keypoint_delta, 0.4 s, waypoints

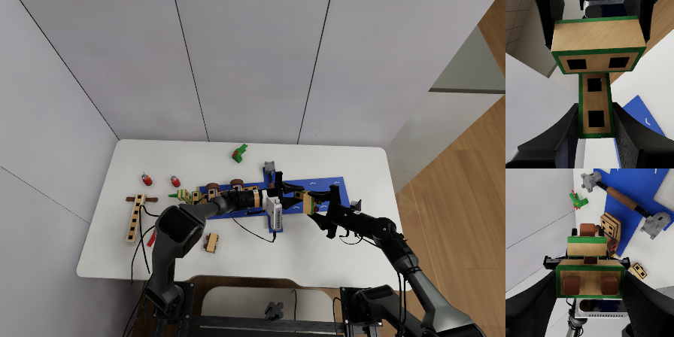R 179 827 333, -66 51 55, 3 76 -65, 63. L 151 870 386, 98 10 15, 2 76 -65, 31. Camera 1089, 0 88 48, 100 0 0

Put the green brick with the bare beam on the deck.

R500500499503510494502490513 L505503504499490510500510492
